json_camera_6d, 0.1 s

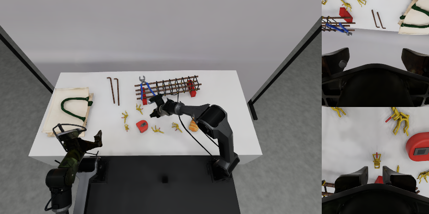R -12 31 1024, -22 15 96, -87 41 -26, 25. L -319 119 740, 1 -48 88, -100 7 4, 99. Camera 1003, 1 -51 -86
{"right": {"position": [-0.012, 0.031, 1.024], "rotation": [0.438, 0.898, -0.035, -0.871, 0.415, -0.262], "gripper": 0.025}, "left": {"position": [-0.319, 0.119, 0.740], "rotation": [0.081, 0.877, 0.473, -0.997, 0.068, 0.044], "gripper": 0.099}}

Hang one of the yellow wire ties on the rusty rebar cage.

{"right": {"position": [-0.015, 0.030, 1.025], "rotation": [0.442, 0.896, -0.027, -0.868, 0.420, -0.267], "gripper": 0.025}, "left": {"position": [-0.319, 0.119, 0.740], "rotation": [0.081, 0.877, 0.473, -0.997, 0.068, 0.044], "gripper": 0.099}}
